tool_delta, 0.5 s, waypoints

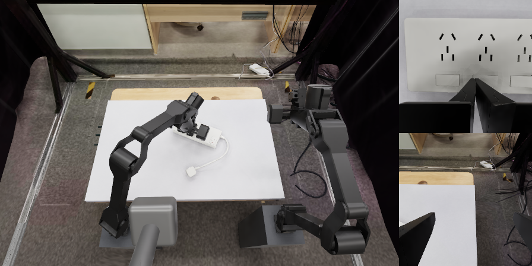R 314 637 447, -2 66 75, 100 -1 3, 86. L -45 864 480, 8 97 22, 92 1 -39, 0. Camera 908, 0 88 48, 100 0 0

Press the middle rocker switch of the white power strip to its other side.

R500500500500500500501 L501496420500501500572
